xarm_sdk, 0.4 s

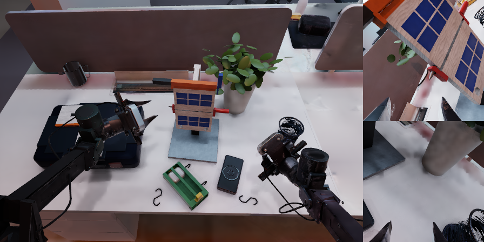R 413 -238 156, 85 35 -40, 51 -75 43, 34. L 472 133 262, 58 -81 -5, -61 -39 -68, 38. Camera 4 -4 815, 61 6 -79, 5 -100 -3
right.set_servo_cartesian([413.4, -238.1, 155.7, 132.7, -54.1, 75.6])
right.set_gripper_position(330)
left.set_servo_cartesian([471.8, 133.2, 262.4, -94.5, -46.7, -141.3])
left.set_gripper_position(365)

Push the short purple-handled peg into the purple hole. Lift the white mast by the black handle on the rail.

right.set_servo_cartesian([399.8, -269.1, 129.7, 151.6, -56.7, 44.0])
right.set_gripper_position(326)
left.set_servo_cartesian([464.3, 144.6, 280.8, -93.6, -34.4, -134.6])
left.set_gripper_position(367)
